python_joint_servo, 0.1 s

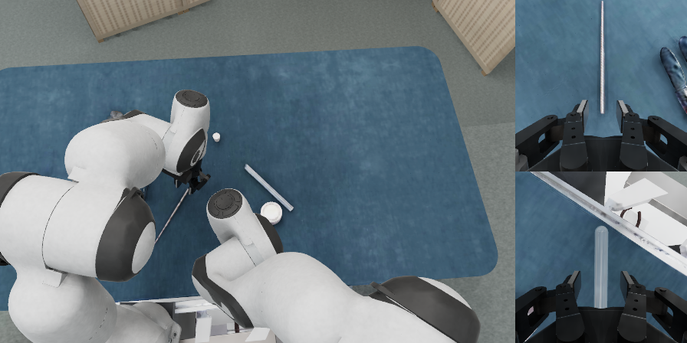R joints 5 -15 52 -166 25 141 131, 170 -21 73, -18 -14 -97, -60 80 0, 46. L joints -21 11 5 -142 5 134 144, 375 156 53, -30 17 -94, 48 87 0, 34. Camera 15 -27 1162, 34 -1 -94, -1 -100 1
right.servo_j([0.081, -0.259, 0.915, -2.889, 0.440, 2.457, 2.294])
right.gripper.move(0.046)
left.servo_j([-0.367, 0.192, 0.083, -2.485, 0.091, 2.336, 2.506])
left.gripper.move(0.034)

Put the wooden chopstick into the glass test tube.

left.servo_j([-0.367, 0.208, 0.083, -2.492, 0.090, 2.359, 2.503])
